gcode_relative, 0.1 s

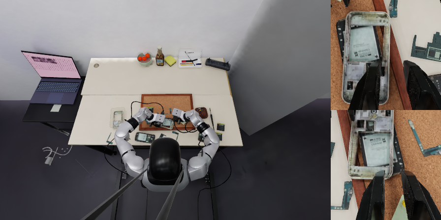R 339 -55 62, 16 62 -77, 97 -25 0, 19. L 296 41 65, -16 -53 -83, -97 26 2, 25. Camera -46 -2 1002, 44 1 -90, 1 -100 -1

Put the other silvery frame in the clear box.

T1 G91 G1 X0.0 Y0.0 Z0.0 A0.0 B0.0 C0.0 S20.1
T2 G91 G1 X-0.2 Y-1.3 Z-2.7 A0.0 B0.0 C0.0 S26.0
